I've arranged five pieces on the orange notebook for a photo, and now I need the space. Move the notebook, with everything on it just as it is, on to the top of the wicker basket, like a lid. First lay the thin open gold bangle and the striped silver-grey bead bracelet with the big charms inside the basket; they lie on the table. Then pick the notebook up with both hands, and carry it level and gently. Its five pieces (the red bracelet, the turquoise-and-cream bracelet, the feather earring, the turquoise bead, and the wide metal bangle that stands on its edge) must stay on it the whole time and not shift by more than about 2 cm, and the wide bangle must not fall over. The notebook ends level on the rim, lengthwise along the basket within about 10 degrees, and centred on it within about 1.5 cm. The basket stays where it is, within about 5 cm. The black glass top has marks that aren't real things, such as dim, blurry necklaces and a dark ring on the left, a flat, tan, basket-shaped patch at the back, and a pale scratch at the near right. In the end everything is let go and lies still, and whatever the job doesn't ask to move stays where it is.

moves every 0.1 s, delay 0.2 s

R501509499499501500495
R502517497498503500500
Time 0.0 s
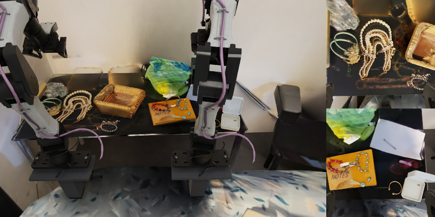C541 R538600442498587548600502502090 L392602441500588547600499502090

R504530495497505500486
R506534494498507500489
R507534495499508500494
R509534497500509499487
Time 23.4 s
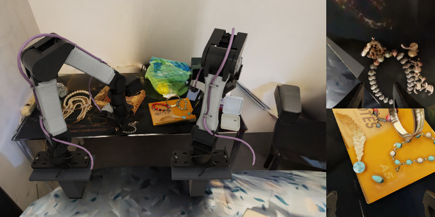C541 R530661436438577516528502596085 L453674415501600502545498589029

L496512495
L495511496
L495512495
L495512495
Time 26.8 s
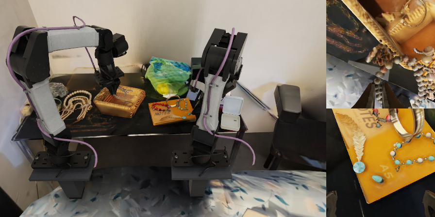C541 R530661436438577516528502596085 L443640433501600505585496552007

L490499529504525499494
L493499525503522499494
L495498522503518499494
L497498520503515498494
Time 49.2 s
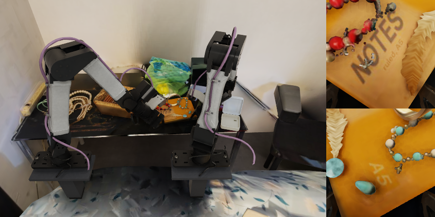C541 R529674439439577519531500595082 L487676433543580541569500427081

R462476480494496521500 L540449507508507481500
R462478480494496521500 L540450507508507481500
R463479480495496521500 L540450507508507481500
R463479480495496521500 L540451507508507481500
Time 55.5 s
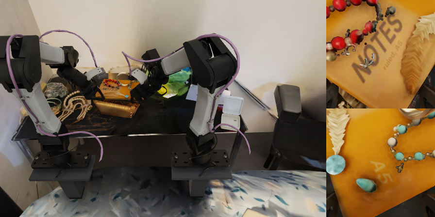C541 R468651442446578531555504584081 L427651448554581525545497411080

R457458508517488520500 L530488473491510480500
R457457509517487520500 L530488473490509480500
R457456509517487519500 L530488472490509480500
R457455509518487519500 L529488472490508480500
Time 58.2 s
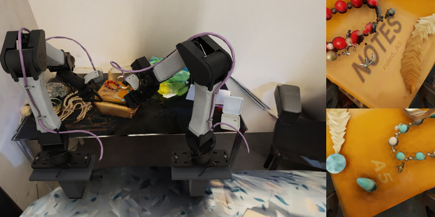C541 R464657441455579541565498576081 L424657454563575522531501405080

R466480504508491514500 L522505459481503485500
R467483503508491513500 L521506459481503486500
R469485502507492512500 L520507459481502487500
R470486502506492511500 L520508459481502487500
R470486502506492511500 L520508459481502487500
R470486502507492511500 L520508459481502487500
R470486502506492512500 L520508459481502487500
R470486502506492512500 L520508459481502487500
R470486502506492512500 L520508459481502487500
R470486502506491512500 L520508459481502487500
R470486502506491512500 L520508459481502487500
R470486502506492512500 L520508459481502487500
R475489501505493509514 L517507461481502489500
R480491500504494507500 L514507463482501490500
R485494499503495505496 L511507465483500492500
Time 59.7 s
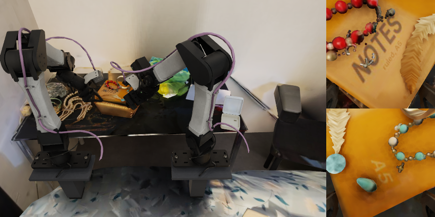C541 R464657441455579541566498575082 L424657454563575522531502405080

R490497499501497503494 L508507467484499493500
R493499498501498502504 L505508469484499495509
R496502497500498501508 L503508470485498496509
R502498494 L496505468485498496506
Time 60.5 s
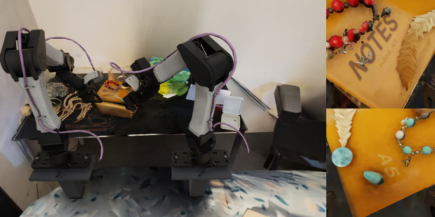C541 R464656439455580540565498576089 L423657453563574521530501405089

R517465487500500500500 L485461475492500498500
R518457488 L488451478494501499500
R516449490 L488448479494501499500
R511462494 L493468473490500497500
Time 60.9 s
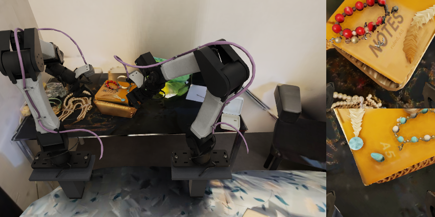C541 R469647434454579541565498576089 L415647455562575525530507405089

R507482495 L499489468486499496500
R505500496497499498500 L504506464482498495500
R502504498 L505508466483498495500
L504508469484497495500
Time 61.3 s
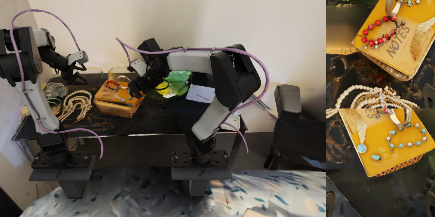C541 R472635432454579541565498576089 L412634457560574529528515405089

R497498504 L503507471485497495500
R497497504 L503507473486497496500
R497497504 L503505477488498496500
R497496504 L504503483491499497500
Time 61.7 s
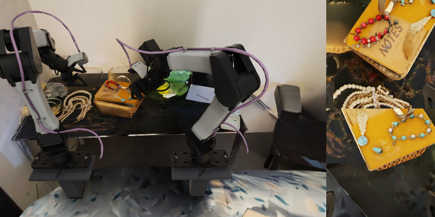C541 R473637431455581539565499576089 L412635454561575526529510405089

R497496504 L503501488493499498500
R497496503 L502501492495499498500
R498497502 L501500496
R499499501
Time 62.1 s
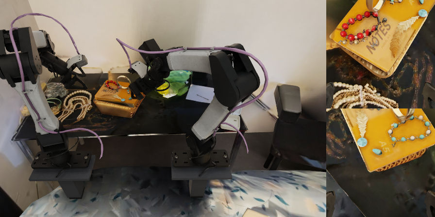C541 R473636432455580539564499576089 L413636450562575521530502405089

hold
hold
hold
hold
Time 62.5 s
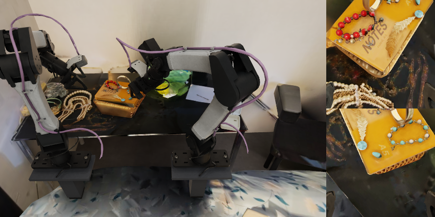C541 R472636433454579540564499576089 L413636449563575519530499405089

hold
hold
hold
hold
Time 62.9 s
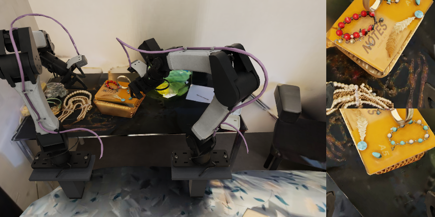C541 R472636433454579540564499576089 L413636449563575519530499405089

hold
hold
hold
hold
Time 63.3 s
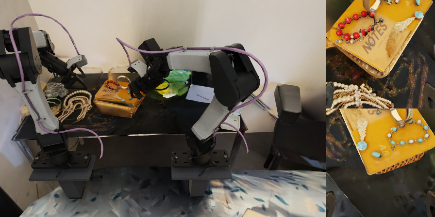C541 R472636433454579540564499576089 L413636449563575519530499405089

hold
hold
hold
hold
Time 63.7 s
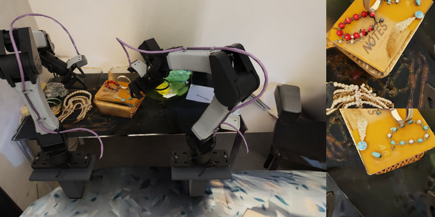C541 R472636433454579540564499576089 L413636449563575520530499405089

done
